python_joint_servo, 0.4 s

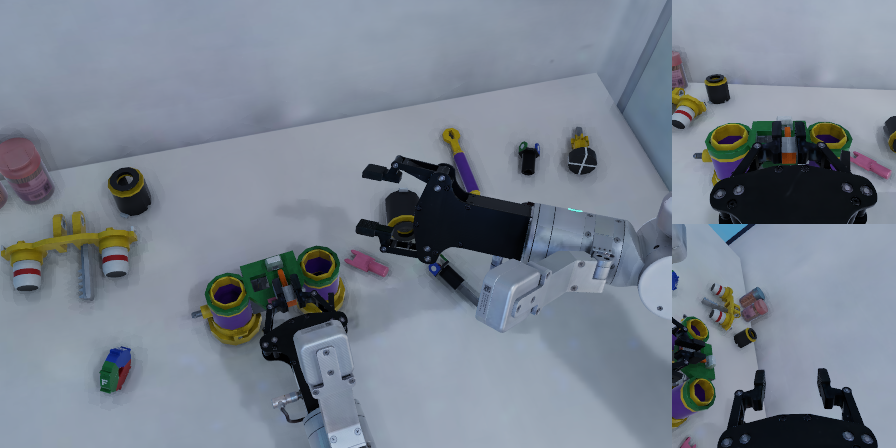R joints 71 57 -92 -82 14 -37 0, 549 -119 219, 50 86 -8, 47 -19 86, 49. L joints -32 2 73 -72 -28 -9 72, 540 -25 100, 99 12 1, 12 -99 1, 11. Camera 205 -3 744, 53 -12 -84, -21 -98 0
right.servo_j([1.246, 0.992, -1.609, -1.439, 0.253, -0.637, 0.006])
right.gripper.move(0.049)
left.servo_j([-0.559, 0.038, 1.275, -1.259, -0.496, -0.152, 1.254])
left.gripper.move(0.011)

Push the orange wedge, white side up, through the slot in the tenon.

right.gripper.move(0.050)
left.servo_j([-0.528, 0.028, 1.236, -1.248, -0.465, -0.144, 1.228])
left.gripper.move(0.000)
